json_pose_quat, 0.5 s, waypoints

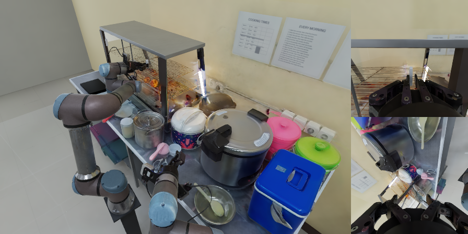R 221 129 420, 55 72 -42, -74 19 -64, 88. L 491 828 526, 97 14 -19, 14 -99 0, 18. Camera -53 -297 1062, 45 64 -63, 82 -58 0
{"right": {"position": [0.221, 0.129, 0.420], "rotation": [0.538, -0.634, 0.555, 0.035], "gripper": 0.088}, "left": {"position": [0.491, 0.828, 0.526], "rotation": [0.044, -0.771, -0.055, -0.634], "gripper": 0.018}}

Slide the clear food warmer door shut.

{"right": {"position": [0.220, 0.129, 0.420], "rotation": [0.537, -0.635, 0.554, 0.035]}, "left": {"position": [0.494, 0.789, 0.526], "rotation": [0.050, -0.769, -0.060, -0.635]}}
